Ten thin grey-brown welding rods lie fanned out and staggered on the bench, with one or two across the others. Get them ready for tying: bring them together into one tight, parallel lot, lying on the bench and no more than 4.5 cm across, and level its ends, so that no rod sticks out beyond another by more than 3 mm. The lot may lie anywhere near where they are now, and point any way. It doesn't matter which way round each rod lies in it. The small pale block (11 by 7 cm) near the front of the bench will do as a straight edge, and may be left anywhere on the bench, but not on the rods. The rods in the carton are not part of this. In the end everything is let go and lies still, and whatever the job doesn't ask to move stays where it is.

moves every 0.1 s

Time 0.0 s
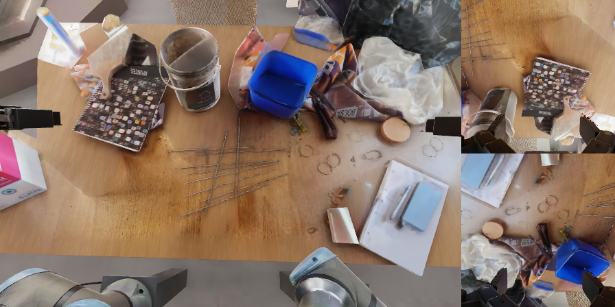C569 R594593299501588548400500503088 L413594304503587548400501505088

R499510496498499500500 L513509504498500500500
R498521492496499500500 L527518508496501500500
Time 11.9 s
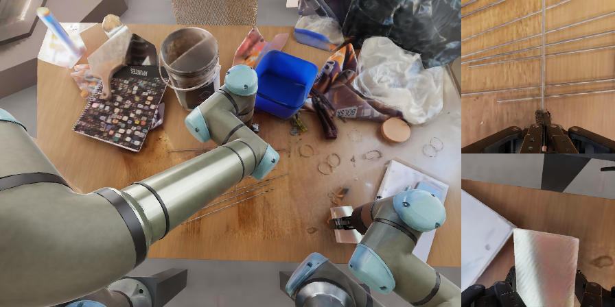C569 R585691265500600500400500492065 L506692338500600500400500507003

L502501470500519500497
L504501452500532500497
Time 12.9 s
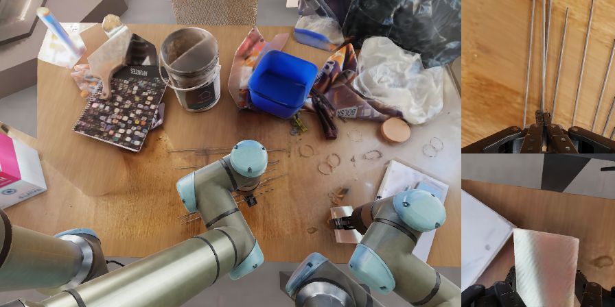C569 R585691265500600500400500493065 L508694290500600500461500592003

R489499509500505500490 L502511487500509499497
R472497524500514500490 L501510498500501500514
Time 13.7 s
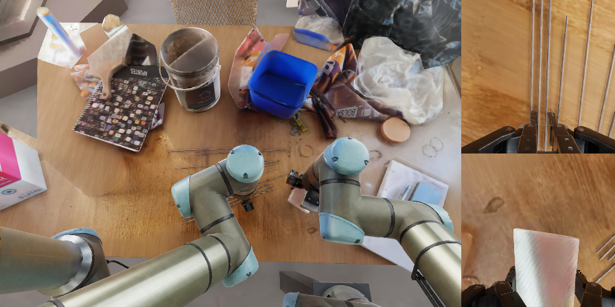C569 R553688292500600500413500549065 L505692289500600500462500592014

R443496547500530500490 L448475509500488500511
R443499547500529500490 L434476511500484500521
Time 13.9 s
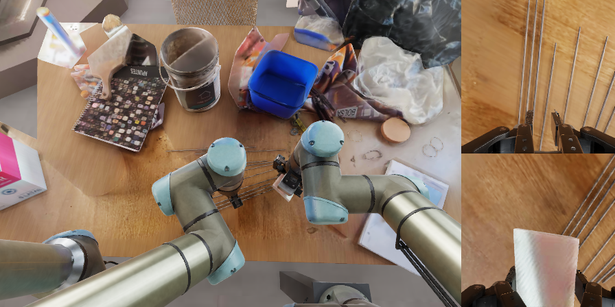C569 R543688301500600500424500565065 L494687291500600500454500589024

R443502546500529500490 L433477512500484500511
R443505546500529500490 L431477512500484500519
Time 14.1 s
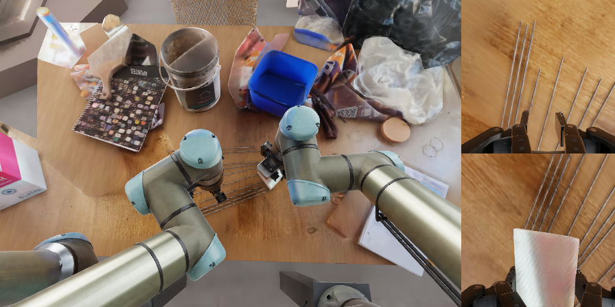C569 R533688310500600500437500578065 L482683293500600500445500584034

R443506546500530500490 L431477511500484500509
R442507546500530500490 L431477511500483500518
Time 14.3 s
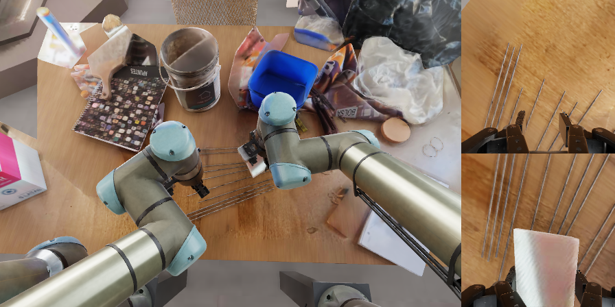C569 R523689319500600500454500589065 L469678295500600500437500577044

R442507545500529500490 L431478511500484500509
R443507546500529500490 L432477511500484500519
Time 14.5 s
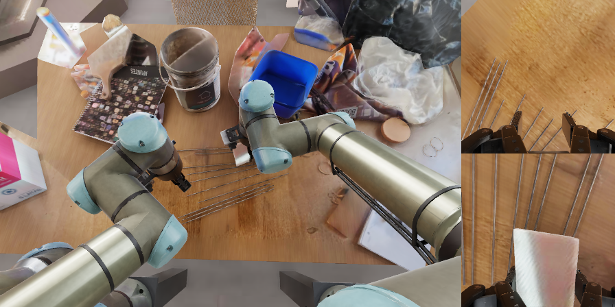C569 R512690327500600500471500596065 L456674297500600500429500570052

R443507546500529501490 L431477511500484500511
R450507540500526501490 L432476512500484500518
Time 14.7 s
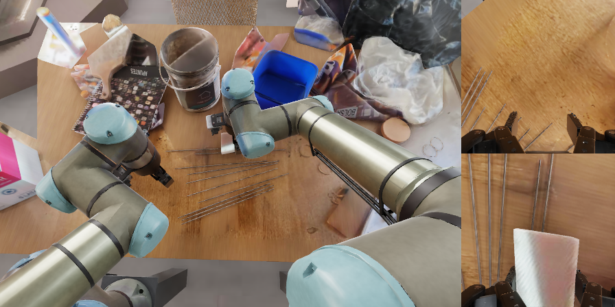C569 R502691336500600501489499599065 L444670299499600500422500562062

R458506533499522500490 L431477512500484500510
R476504518499512500490 L431476512500484500518
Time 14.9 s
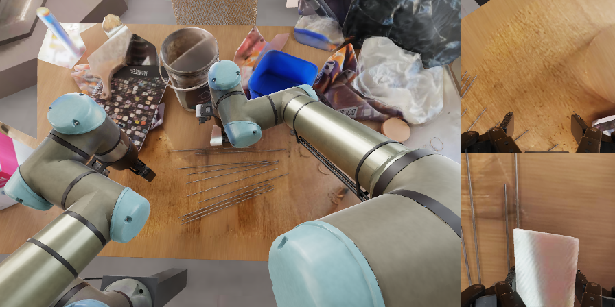C569 R495692342500600500502500600065 L431666302499600499416500554071

R488502509500505500490 L431477512501484500510
R498501500 L438479511501486500516
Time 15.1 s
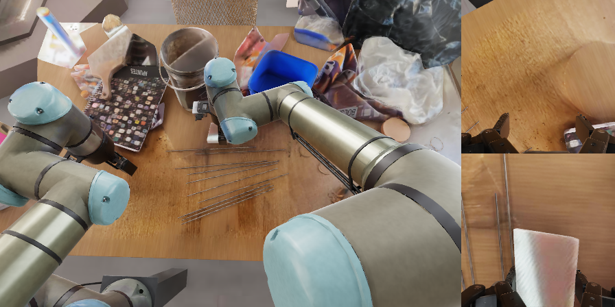C569 R494692343500600500504500600065 L418662304500600500411500545080

L444481510500487500508
L467489506500492500507
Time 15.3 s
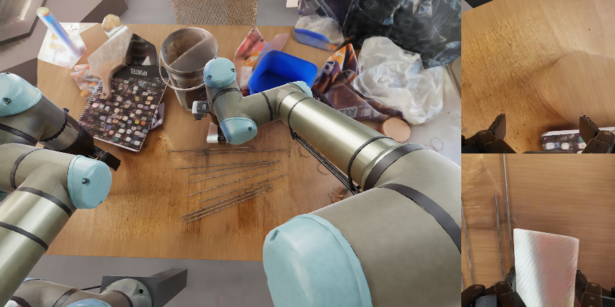C569 R493692343500600500505500600065 L409658306499600500408499538087

L486496503500497499500
L500501500
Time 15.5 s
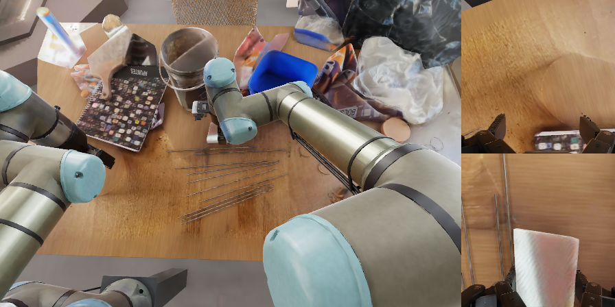C569 R493692343500600500505500600065 L407658306500600500407500537087

hold
hold
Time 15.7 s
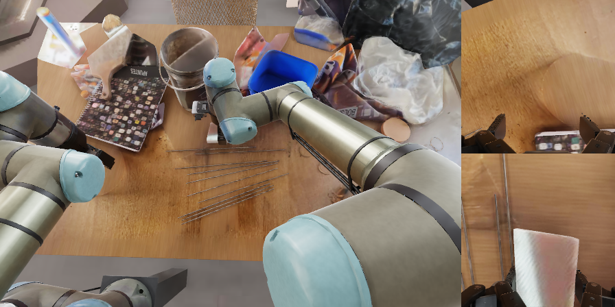C569 R493692343500600500505500600065 L407658306500600500407500537087

hold
R502505500
R503509500
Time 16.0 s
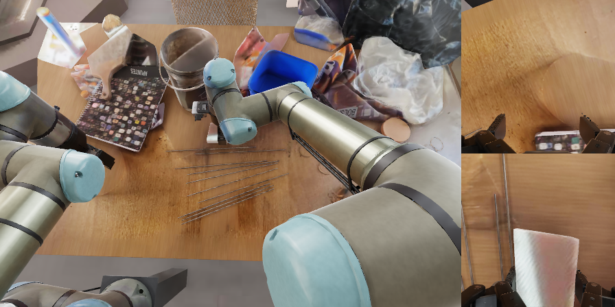C569 R494693343500600500505500600065 L407658306500600500407500537087

R504512500
R505511501
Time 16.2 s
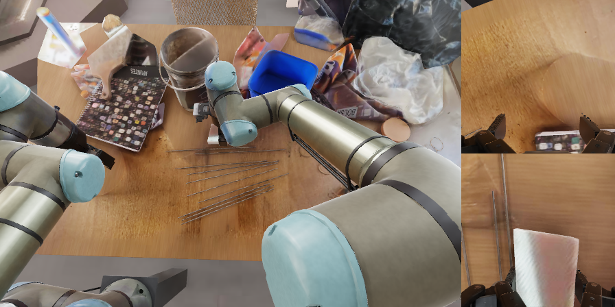C569 R494695343500600500505500600065 L407658306500600500407500537087

R504509499499500500514
R502506497
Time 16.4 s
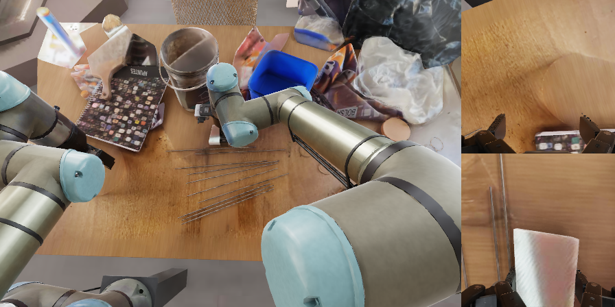C569 R495697343500600500505500600069 L407658306500600500407500537087

R500504491
R499503486500499500495
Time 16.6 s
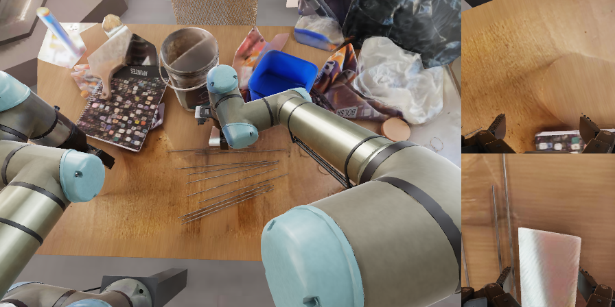C569 R495698341500600500504500600079 L407658306500600500407500537087

R499501478500497500488
R498499473501494500489
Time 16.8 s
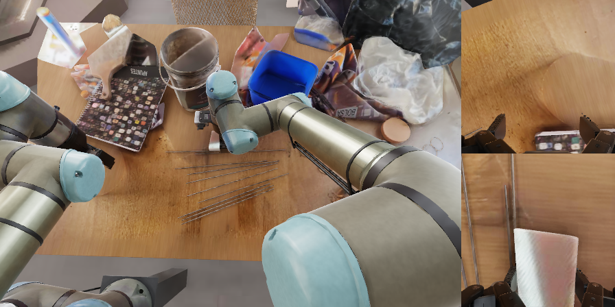C569 R495698337500600500502500600067 L407658306500600500407500537087

R499498468500493500500
R499498467500492500500
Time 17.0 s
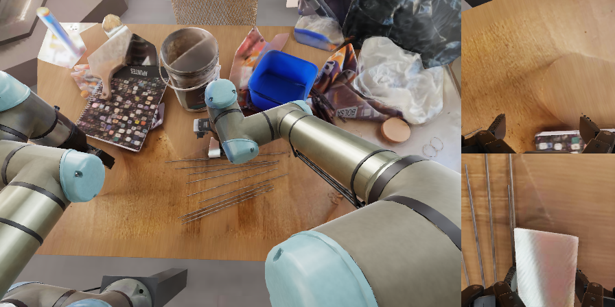C569 R494698331500600500498500600067 L407658306500600500407500537087

R500498466500492500500
R500499466501491500500
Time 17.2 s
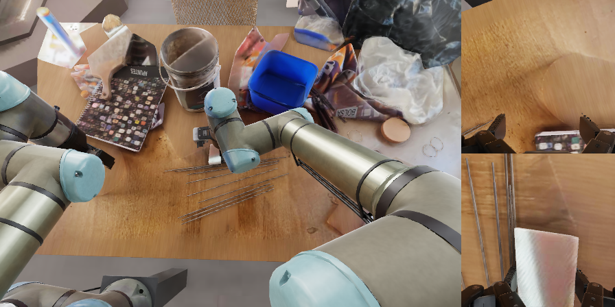C569 R494698325500600500492500600067 L407658306500600500407500537087

R501498466501491500500
R503499466500491500500
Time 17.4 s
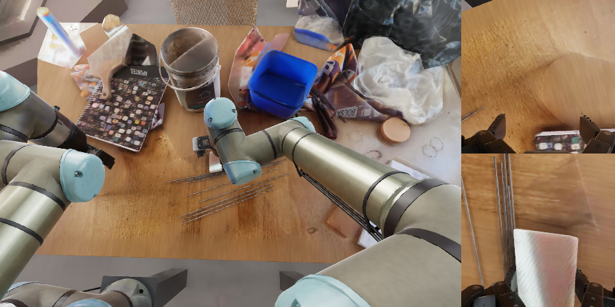C569 R494698318500600500487500599067 L407658306500600500407500537087

R504498466500492500500
R504499466500492500500
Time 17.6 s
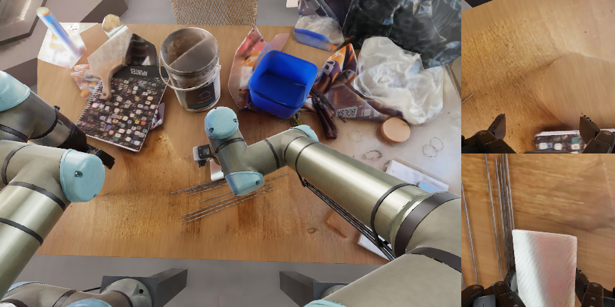C569 R495698312500600500482500598067 L407658306500600500407500537087

R505498467500493501500
R506499468500493500500
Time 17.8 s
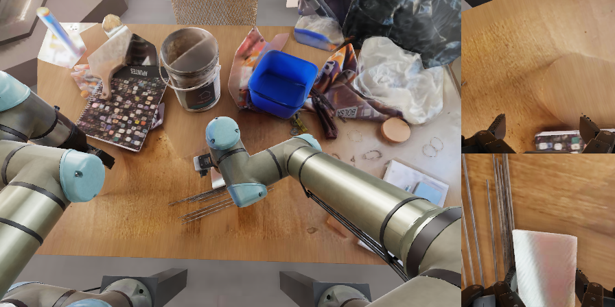C569 R496698306500600500477500597067 L407658306500600500407500537087

R506498474500496500500
R505499478
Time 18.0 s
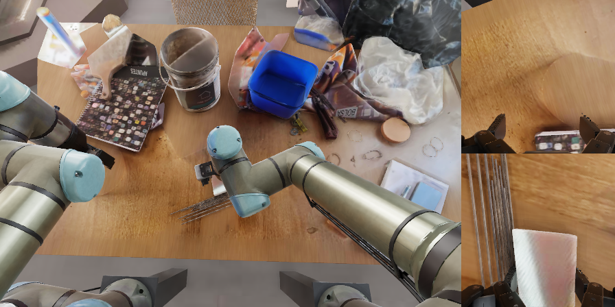C569 R497698301500600500475500597067 L407658306500600500407500537087

R504499487
R502499491
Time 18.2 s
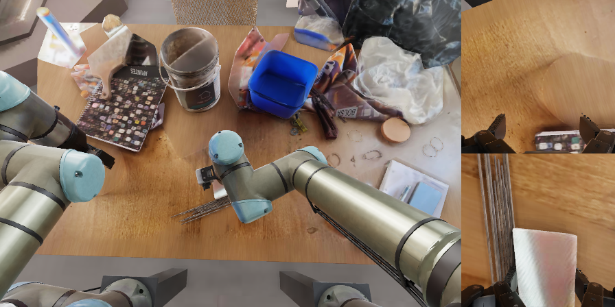C569 R498698299501600500475500597067 L407658306500600500407500537087

R500498499500499501490
R498498502500499501490
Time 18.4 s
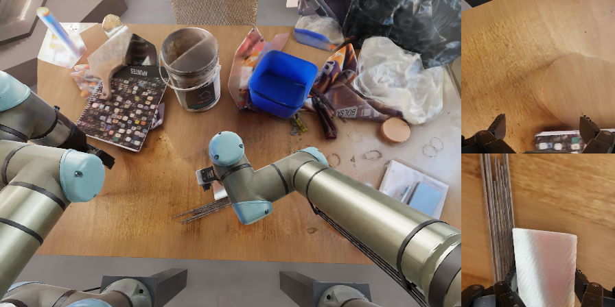C569 R498698298500600500474500597066 L407658306500600500407500537087

R498498504500499500482
R498497504500500500483
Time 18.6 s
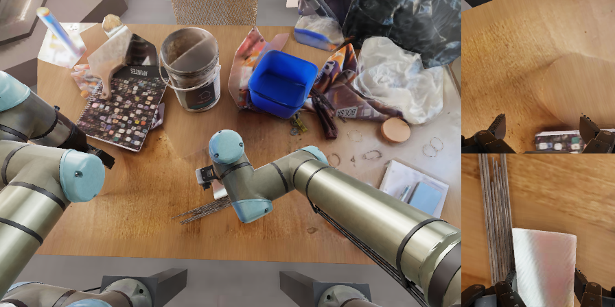C569 R497698299500600500474500596065 L407658306500600500407500537087

R503492505500500500483
R507488507500500500483
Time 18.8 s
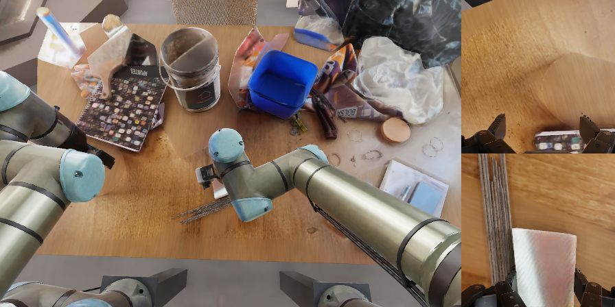C569 R498696300500600500474501596065 L407658306500600500407500537087

R521483510
R532482512501498500490
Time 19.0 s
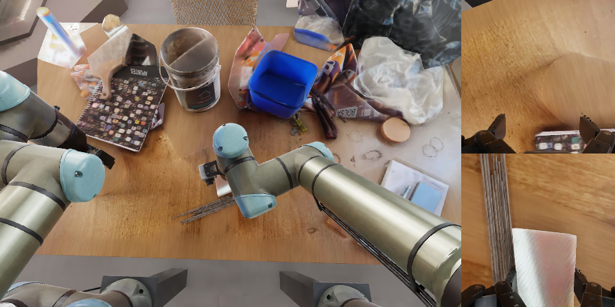C569 R502694301500600500473500596065 L407658306500600500407500537087

R551487513501496501490
R562494513500494500490
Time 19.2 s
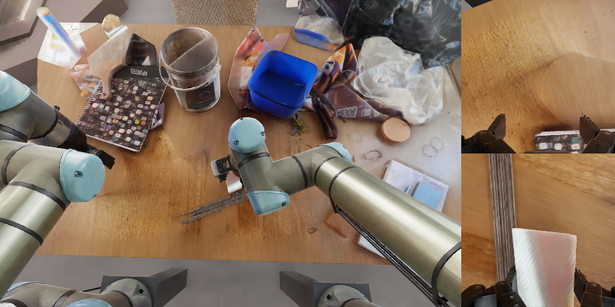C569 R512691304500600500471500596065 L407658306500600500407500537087

R570499513500493500490
R569499514500492500490
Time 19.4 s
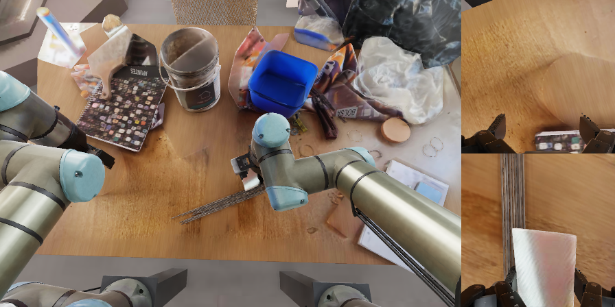C569 R525691306500600500466500594065 L407658306500600500407500537087

R570499514500492500490
R570498514500493500490
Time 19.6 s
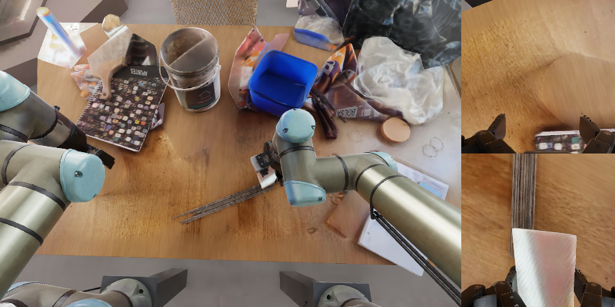C569 R538691308500600500461500592065 L407658306500600500407500537087

R570499513500493500490
R570499513500493500490
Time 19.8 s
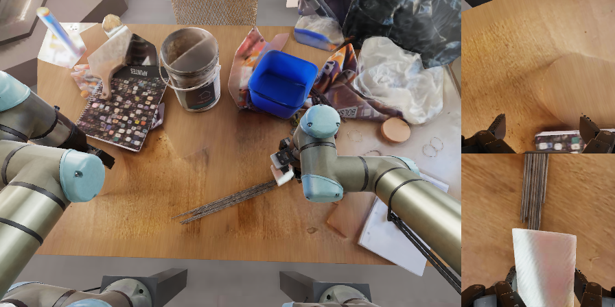C569 R550691310500600500457500590065 L407658306500600500407500537087

R563499512500493500490
R557499511501494500490
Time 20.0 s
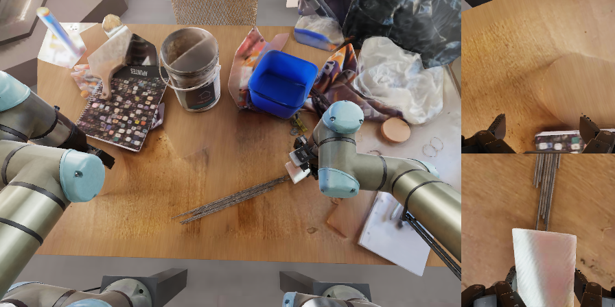C569 R562691313500600500453500588065 L407658306500600500407500537087

R533499506501497500490
R513499503
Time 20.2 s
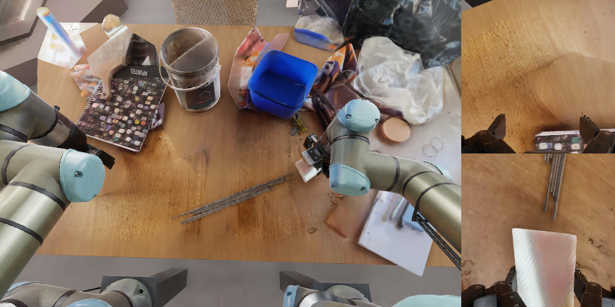C569 R568691314500600500452500588065 L407658306500600500407500537087

hold
hold
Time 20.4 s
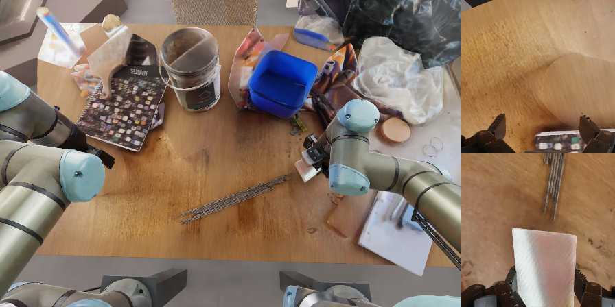C569 R568691314500600500452500588065 L407658306500600500407500537087

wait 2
R500502500501501497490
R499506500503502493490
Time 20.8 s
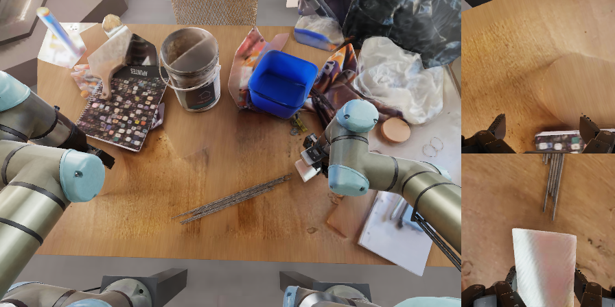C569 R568691314503600501453500588065 L407658306500600500407500537087

R497510498504503490490
R496512497505503490490
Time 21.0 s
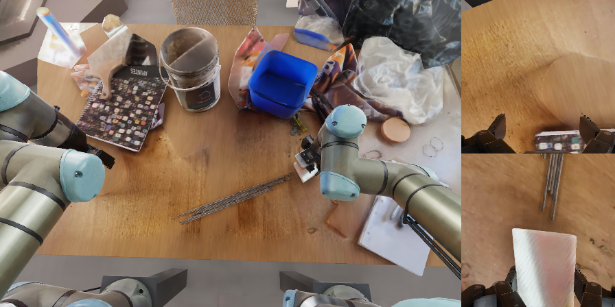C569 R567693314509599504454501589065 L407658306500600500407500537087

R493511496503502493490
R491509495502501496490
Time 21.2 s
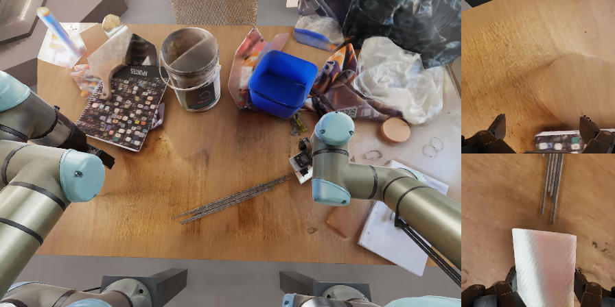C569 R566695313514599506455501590065 L407658306500600500407500537087

R485506493
R481503492500500498490
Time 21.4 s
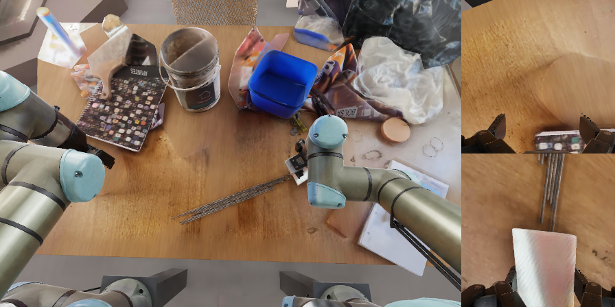C569 R563696312514599507456500590065 L407658306500600500407500537087

R478501491
R478501490500500498490
